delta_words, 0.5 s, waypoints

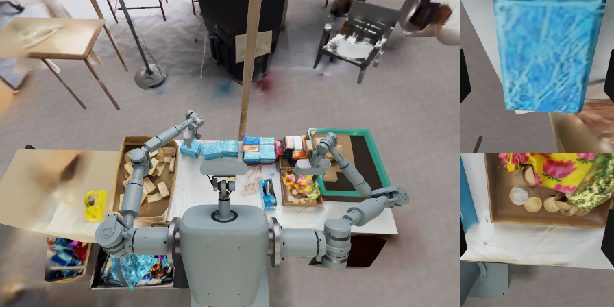R 374 1233 527, 0 100 -3, 100 1 2, 88. L -267 1337 836, -12 99 8, -30 4 -95, 88. Camera 1474, -2 87 49, 100 2 0

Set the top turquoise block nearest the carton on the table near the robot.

R right 2 down 1 near 1 tipaway 0 close 1 L left 19 down 71 near 2 tipnear 1 cw 1 close 1
